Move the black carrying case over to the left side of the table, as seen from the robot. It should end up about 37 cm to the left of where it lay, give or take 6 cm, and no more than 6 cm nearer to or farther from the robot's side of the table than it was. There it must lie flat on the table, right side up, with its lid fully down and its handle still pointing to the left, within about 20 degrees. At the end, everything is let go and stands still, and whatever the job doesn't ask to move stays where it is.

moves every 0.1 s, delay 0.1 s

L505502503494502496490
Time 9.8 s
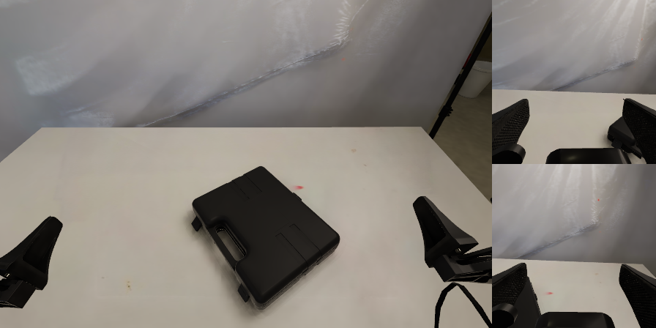C543 R564558297490500600599503510100 L427562294512501599599491488100

L510503505488505492490
L519505509477507486485
L526506512469508482489
L535509516460507479485
L541512518454505479489
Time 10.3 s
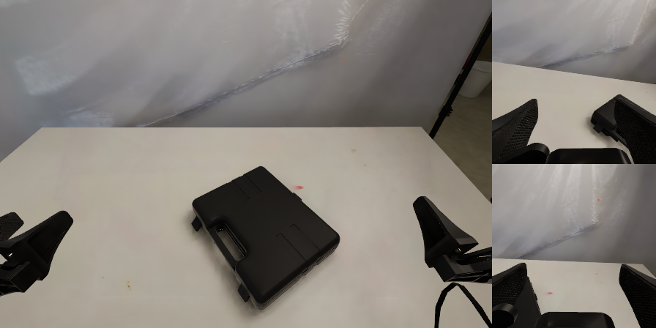C543 R564558297490500600599503510100 L433565297521525594595474486078

L547516519452501482485
L549518518452497486489
L549523518453493493485
L551527518455491498489
L554533516457489503485
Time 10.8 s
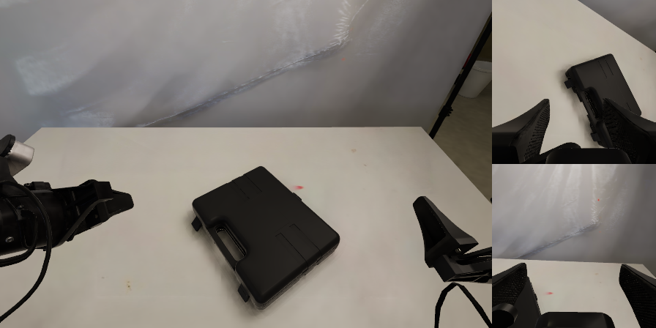C543 R564558297490500600599503510100 L452572304531574559587452514053

L554538514459487507489
L550541510464487510485
L546543507468487512489
L539539503475489512495
L532536501479490512500
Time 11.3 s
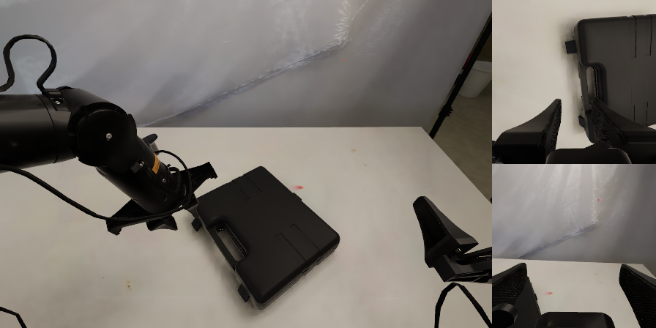C543 R564558297490500600599503510100 L473589309514598516585479548031

L524529498485493510500
L518523497488494508500
L512516496492496506500
L509511497494497505500
L505506497496498503500
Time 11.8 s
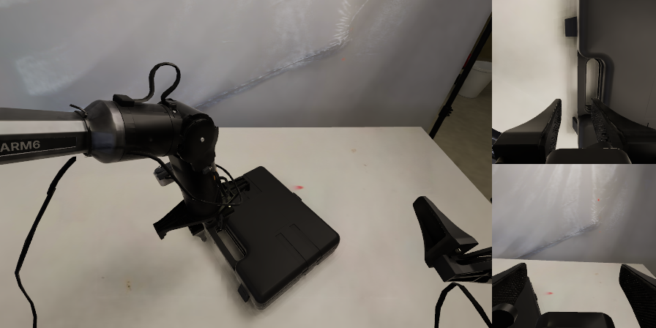C543 R564558297490500600599503510100 L482600310502600499582498558031

L503503498497499502500
L502501498
L501501498
L501501498
L501501498
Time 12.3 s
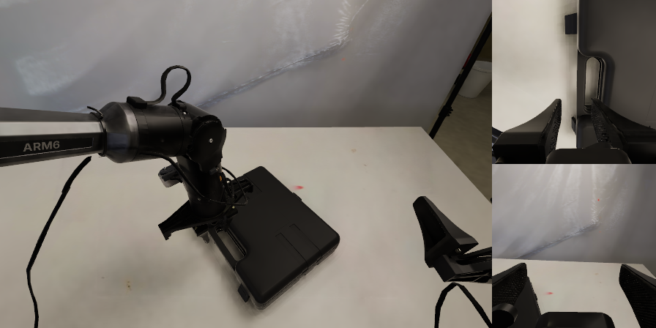C543 R564558297490500600599503510100 L483601310501600498581501559031

L501500498
L501500498
hold
hold
hold
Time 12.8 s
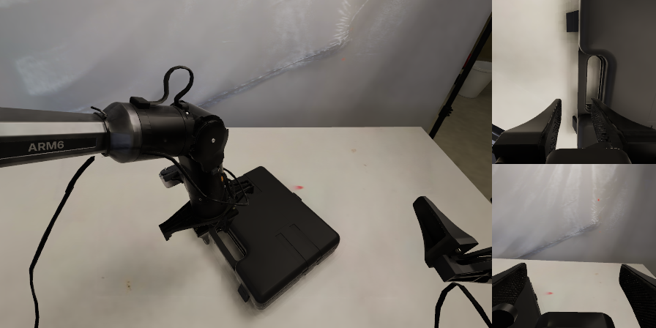C543 R564558297490500600599503510100 L483601309500600496581502559031

hold
L502507502500500500495
L504514504500500500495
L506523505
L506527505
L506521505
L502520502
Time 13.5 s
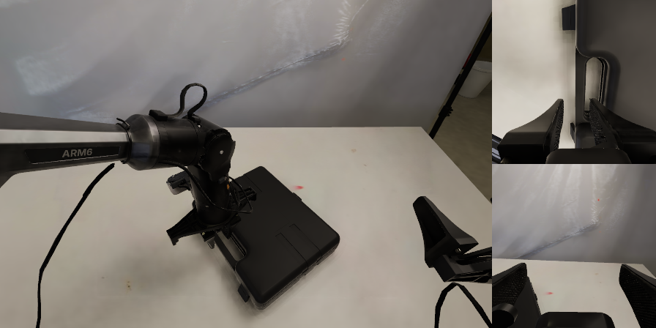C543 R564558297490500600599503510100 L484608310499600495581504559027

L500520501
L500520500
L500516500
L500513500
L500512500
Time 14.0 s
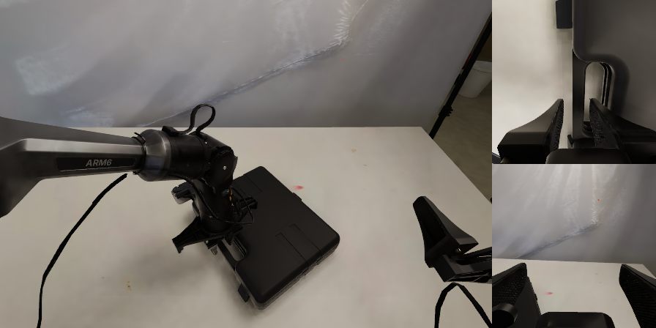C543 R564558297490500600599503510100 L484614310499600495581504559026

L500512500
L499512500
L499511499
L499511499
L499508500501501499474
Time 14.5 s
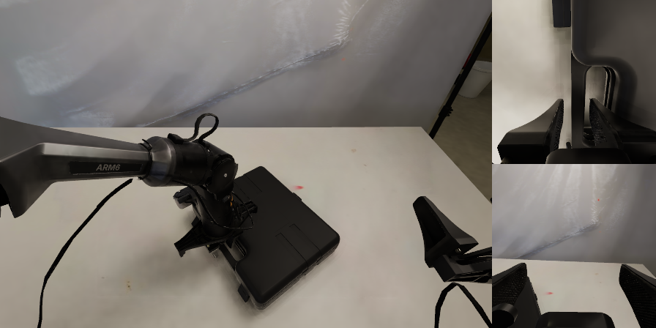C543 R564558297490500600599503510100 L485618310499600495581503559026

L499506500501501499474
L499504499500501500488
L499504499500500500489
L499504499501500500489
L499504500
L499504499
L499504499
L499503500
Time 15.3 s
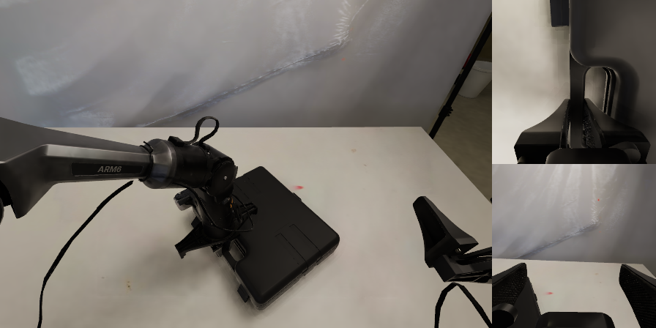C543 R564558297490500600599503510100 L485619310500600496581503559012

L499503500
L499503500
L499503499
L499503499
L499503499
L499503499
L499503499
L499503499
L499503499
L496500499
L494497499
L484498500
L474498500499501501490
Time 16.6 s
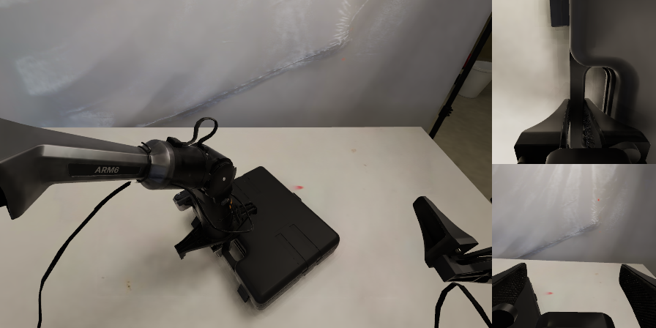C543 R564558297490500600599503510100 L485619310501600497581501559012

L461498500499502501490
L451498502498502501490
L441498504499502501490
L435497504499503501490
L432497505499504501490
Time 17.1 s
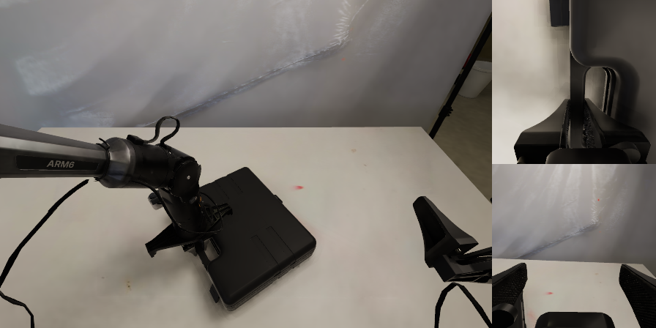C543 R564558297490500600599503510100 L472619311501600497583500555012

L432497505499505501490
L432497506500505501490
L433497506500506501490
L432497506500506501490
L432496507500507501490
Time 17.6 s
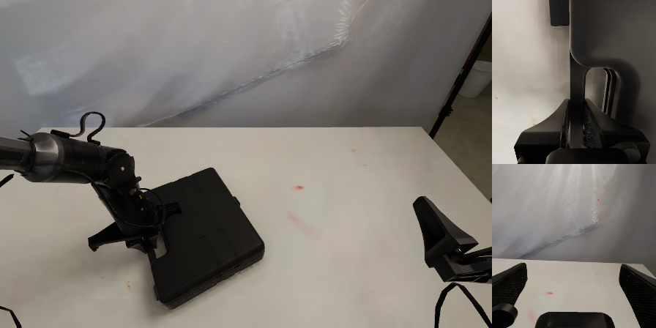C543 R564558297490500600599503510100 L444619313502600495587501550012

L432496507501507501490
L432496507501508501490
L432496506501508501490
L432496508501509501490
L436496509500509501490
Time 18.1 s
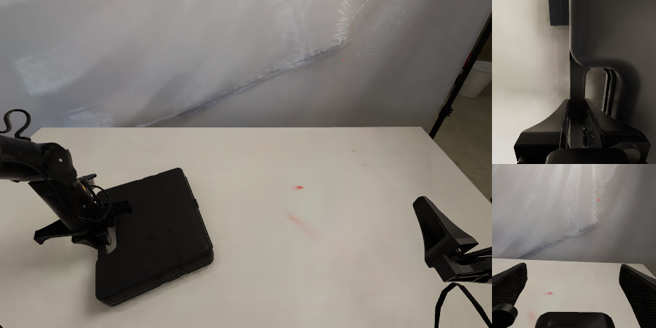C543 R564558297490500600599503510100 L418619315502600495591500542012

L440496510500508501490
L448496509500507501490
L455497506500506501490
L465498504500505501490
L471498503500504501490
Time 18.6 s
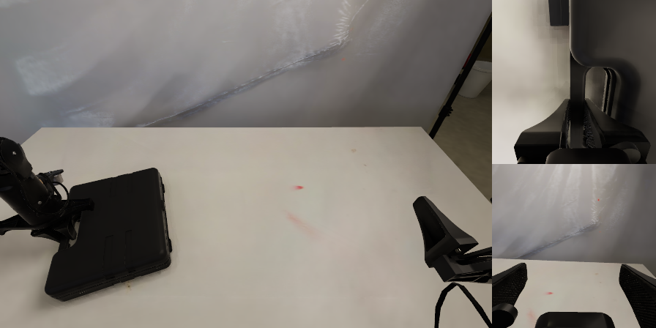C543 R564558297490500600599503510100 L398619318502600496594499534012

L478499502
L483499501
L488499500
L490499499
L491499499
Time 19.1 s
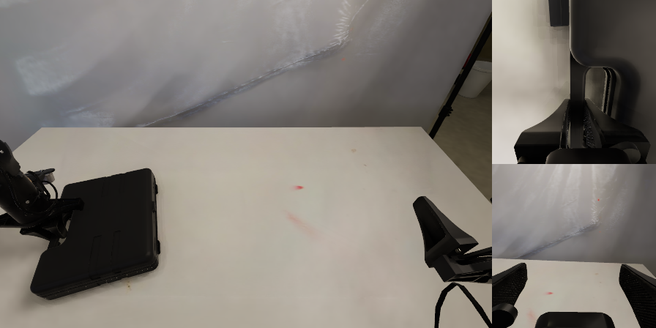C543 R564558297490500600599503510100 L393619319502600497595499531012

L492499499
L492499499
L492499499
L493499499
L495499499
L498499499
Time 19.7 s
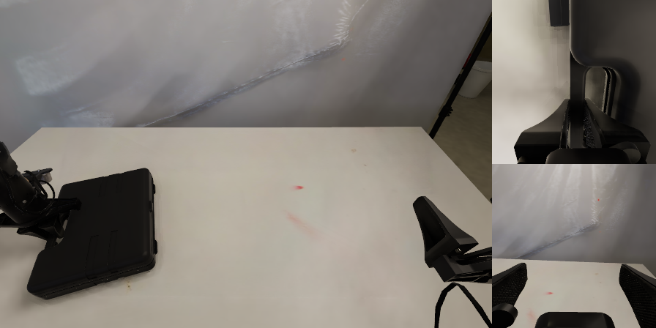C543 R564558297490500600599503510100 L391619319502600497595499531012

hold
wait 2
L501500499499501500514
L501500499500501500514
L501500500500501500510
L501499501
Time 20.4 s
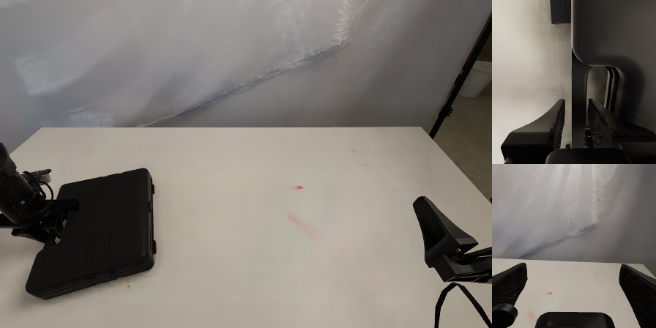C543 R564558297490500600599503510100 L390619319501600496595500531024

L502499501
L502499501
L502491501
L501482501
L500469501
L500458503
L500452501
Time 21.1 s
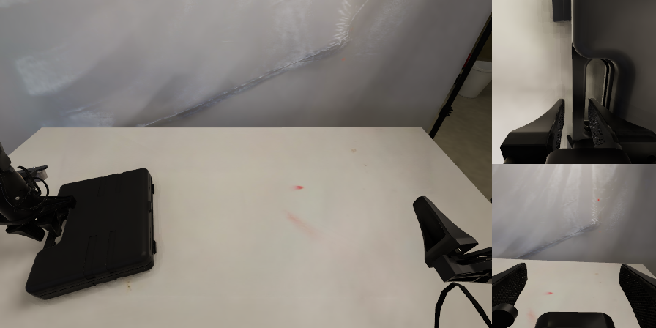C543 R564558297490500600599503510100 L390614318502600495595500530024

L501451497
L502455490501499500540
L502459486501499500540
L502468484501500500540
L501475484501500500540
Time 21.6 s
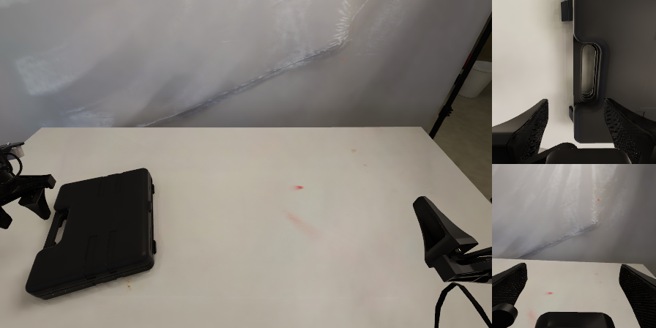C543 R564558297490500600599503510100 L391597315501600495595500530065

L501484490501500500528
L501491495501500500511
L501496498
L501497499
L501497499
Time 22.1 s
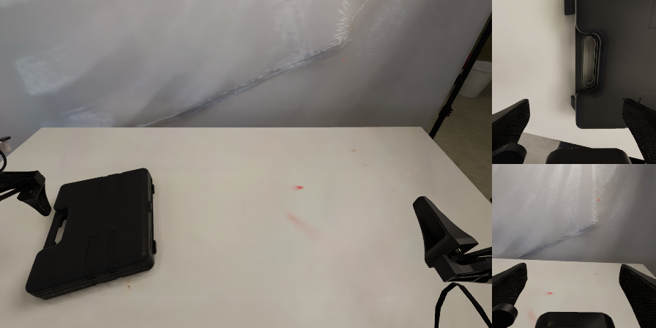C543 R564558297490500600599503510100 L391592313501600495595500530099

L501497499
L501498499
hold
hold
hold
hold
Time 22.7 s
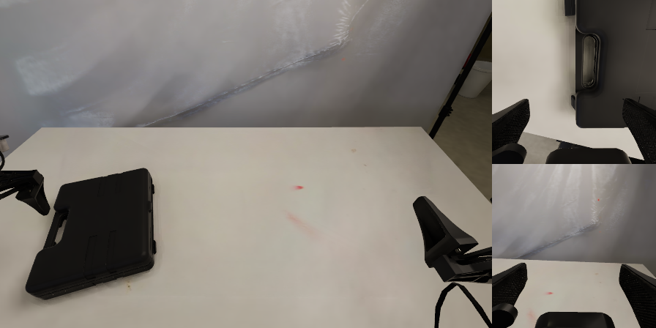C543 R564558297490500600599503510100 L391592313501600496595500530099

hold
hold
hold
hold
hold
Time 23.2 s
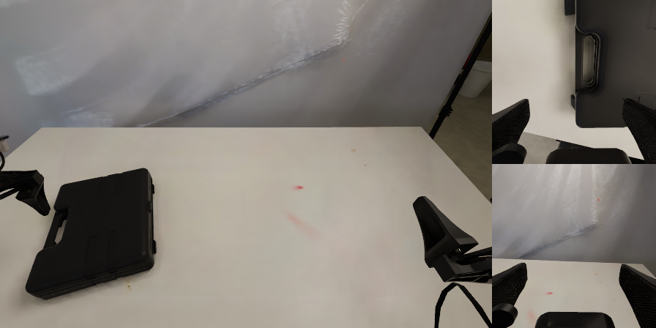C543 R564558297490500600599503510100 L391592312501600496595500530099

hold
hold
hold
hold
hold
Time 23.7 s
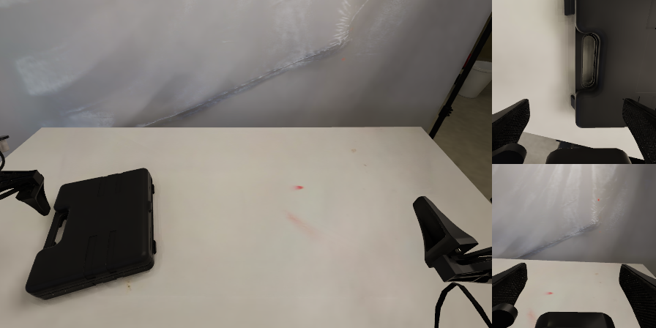C543 R564558297490500600599503510100 L391592312501600496595500530099

done
